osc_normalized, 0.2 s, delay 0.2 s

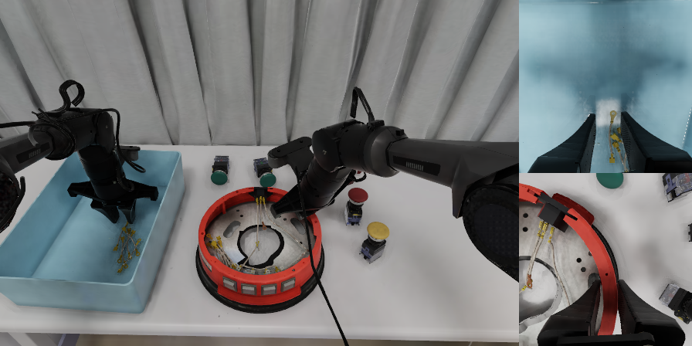R 452 -101 62, 32 12 -94, 47 -88 5, 18. L 472 256 25, 3 1 -100, -6 -100 -2, 26. Camera -2 -16 552, 75 0 -66, -1 -100 -1

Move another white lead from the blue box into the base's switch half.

[0.000, 0.000, -0.004, 0.000, 0.000, 0.000, 0.75, -0.002, 0.002, -0.001, 0.000, 0.000, 0.000, 0.47]
